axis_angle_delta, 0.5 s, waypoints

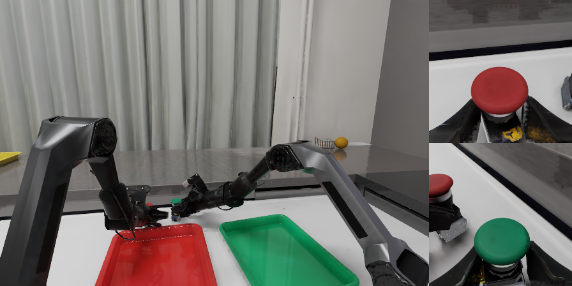R 488 65 50, 52 77 -37, 83 -56 0, 35. L 468 164 47, 88 -16 -44, -18 -98 0, 37. Camera -266 91 434, 96 -20 -21, -20 -98 0

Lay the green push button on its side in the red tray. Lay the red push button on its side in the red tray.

right position: 0.0 0.0 0.0; rotation: 0.82 -0.22 0.53 0.1; gripper: 0.0
left position: 0.0 0.0 1.0; rotation: -0.42 0.90 0.12 0.2; gripper: 0.0
